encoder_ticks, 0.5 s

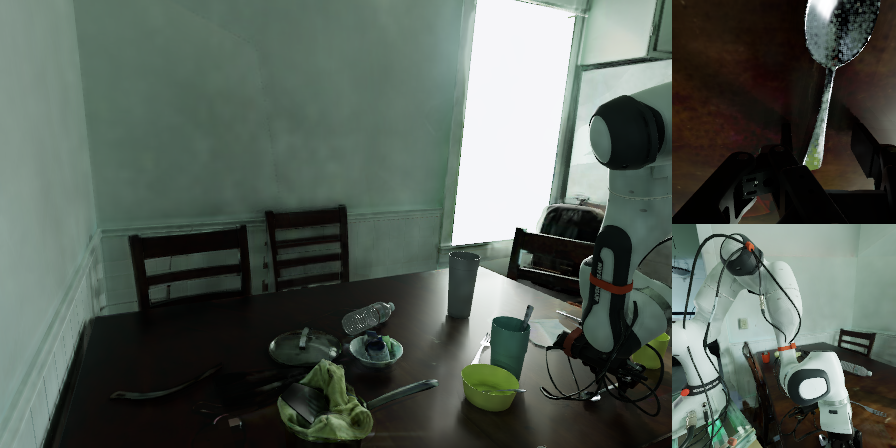R joints -40 37 -26 -132 -28 178 82, 515 209 12, 31 -14 -94, 38 92 -1, 48. Camera -563 163 573, 75 62 -22, 64 -77 2
1594,2469,1757,548,1731,4077,2979,48

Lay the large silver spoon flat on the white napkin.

1588,2470,1760,550,1733,4080,2976,8
